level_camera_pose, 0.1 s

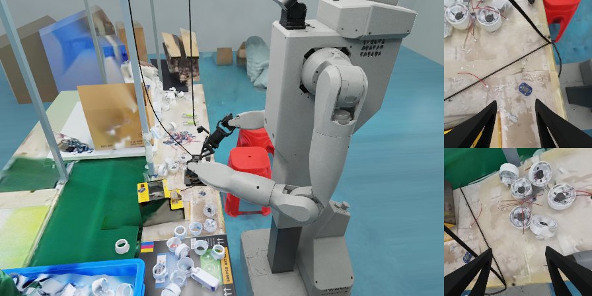R -97 912 1287, -65 74 -17, 6 28 96, 68. L -110 927 1081, 0 81 58, 100 1 -1, 48. Base. Camera 1024, 0 56 83, 100 0 0
R476728572435574483506528596068 L472732520500581558600501499048 B500500500

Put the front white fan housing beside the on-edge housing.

R472729579435575490516526595069 L473733521501581558600501497049
